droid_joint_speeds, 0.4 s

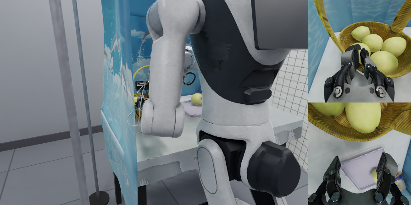R joints -40 -77 33 -86 -60 -20 88, 449 -24 103, 25 10 -96, 93 -29 22, 88. L joints 101 -78 -70 -97 81 15 7, 437 178 108, 98 -10 -15, -10 -99 -1, 0. Camera -563 546 507, 85 -38 -35, -41 -91 0

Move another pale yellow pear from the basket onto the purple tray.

[0.39, -0.45, -0.24, 0.72, 0.20, -0.22, -0.01, 0.28, 0.00, 0.00, 0.00, 0.00, 0.00, 0.00, 0.00, 1.00]
